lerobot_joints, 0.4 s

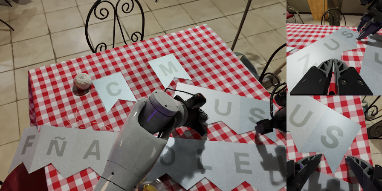R joints -166 -17 152 -105 97 59 -15, 304 -507 12, 26 -4 -96, -15 -99 0, 71. L joints 49 -109 -43 -58 10 40 -46, 418 -328 31, 10 -76 -64, -99 -13 0, 0. Camera 96 10 720, 55 -21 -81, -36 -93 0
{"right_j1.pos": -166.3, "right_j2.pos": -17.5, "right_j3.pos": 152.0, "right_j4.pos": -105.0, "right_j5.pos": 97.1, "right_j6.pos": 58.8, "right_j7.pos": -14.9, "right_grip.pos": 91, "left_j1.pos": 48.5, "left_j2.pos": -108.8, "left_j3.pos": -42.9, "left_j4.pos": -57.8, "left_j5.pos": 10.5, "left_j6.pos": 39.8, "left_j7.pos": -45.7, "left_grip.pos": 0}

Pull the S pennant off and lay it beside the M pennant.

{"right_j1.pos": -163.0, "right_j2.pos": -17.9, "right_j3.pos": 148.9, "right_j4.pos": -104.8, "right_j5.pos": 95.9, "right_j6.pos": 58.8, "right_j7.pos": -14.7, "right_grip.pos": 83, "left_j1.pos": 48.5, "left_j2.pos": -108.8, "left_j3.pos": -42.9, "left_j4.pos": -57.8, "left_j5.pos": 10.5, "left_j6.pos": 39.8, "left_j7.pos": -45.7, "left_grip.pos": 0}
